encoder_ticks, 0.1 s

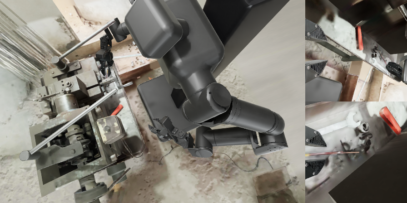R joints 16 -22 -11 -77 19 -8 59, 314 -299 20, 36 56 -75, 85 -53 1, 27. L joints 63 32 5 -128 -14 0 -32, 151 160 153, 43 -61 -67, -87 -47 -13, 39. Camera 196 272 1164, -9 -22 -97, -92 38 0
2234,1798,1925,1172,2260,1955,2716,27,2766,2414,2107,588,1888,2048,1688,39

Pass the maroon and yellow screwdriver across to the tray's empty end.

2233,1798,1927,1182,2261,1947,2712,26,2766,2414,2107,588,1888,2048,1688,38
